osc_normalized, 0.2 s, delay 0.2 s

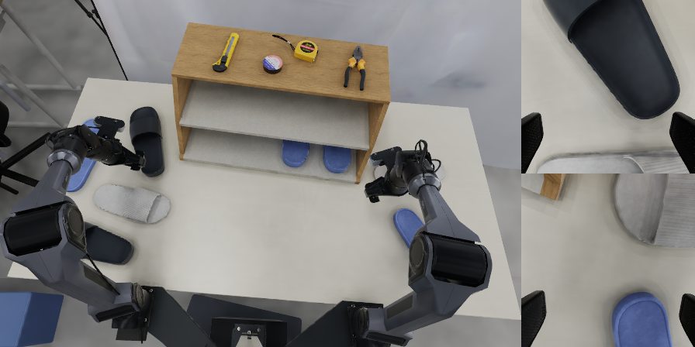R 347 -368 91, 9 -20 -98, 29 -93 22, 99. L 379 398 97, 31 -5 -95, -15 -99 1, 98. Camera 2 -4 893, 42 1 -91, 8 -100 3

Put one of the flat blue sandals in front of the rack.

[-0.013, -0.058, 0.019, -0.021, 0.041, 0.048, -1.00, -0.002, 0.174, 0.017, 0.000, -0.021, 0.010, -0.99]
